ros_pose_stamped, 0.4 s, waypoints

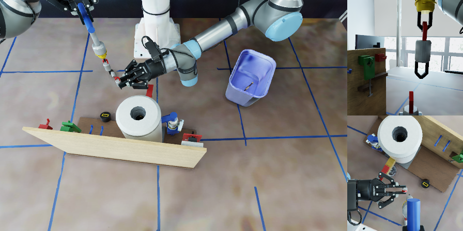R 426 -159 493, 1 1 -100, 39 -92 -1, 17. L 430 -131 219, 38 -91 -14, -92 -39 0, 19. Camera 849 21 817, -42 6 -91, 5 100 4
right_pose: {position: {x: 0.4259, y: -0.1590, z: 0.4932}, orientation: {x: -0.980, y: -0.201, z: -0.006, w: 0.006}}
right_gripper: {position: 0.0168}
left_pose: {position: {x: 0.4300, y: -0.1312, z: 0.2190}, orientation: {x: 0.628, y: -0.418, z: 0.546, w: 0.364}}
left_gripper: {position: 0.0188}

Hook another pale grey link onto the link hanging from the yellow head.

right_pose: {position: {x: 0.4257, y: -0.1597, z: 0.4931}, orientation: {x: -0.979, y: -0.204, z: -0.007, w: 0.006}}
right_gripper: {position: 0.0003}
left_pose: {position: {x: 0.4175, y: -0.1362, z: 0.2497}, orientation: {x: 0.623, y: -0.425, z: 0.542, w: 0.371}}
left_gripper: {position: 0.0000}
